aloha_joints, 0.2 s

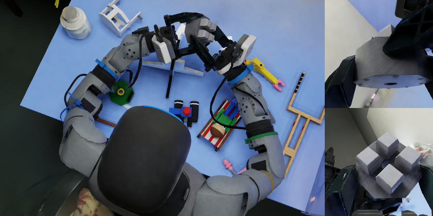R joints -42 -31 36 11 79 -1 36, 345 13 231, 42 86 30, 86 -26 -44, 64. L joints -36 32 -19 17 -4 -37 -26, 348 13 233, 46 -84 28, -51 -51 -70, 64. Camera -14 -32 1008, 20 8 -98, 36 -93 0
[-0.620, 0.551, -0.339, 0.291, -0.062, -0.648, -0.447, 0.78, -0.725, -0.542, 0.634, 0.188, 1.376, -0.022, 0.632, 0.79]

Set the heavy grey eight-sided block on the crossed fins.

[-0.620, 0.551, -0.339, 0.292, -0.063, -0.650, -0.449, 0.29, -0.723, -0.543, 0.638, 0.190, 1.376, -0.019, 0.632, 0.94]
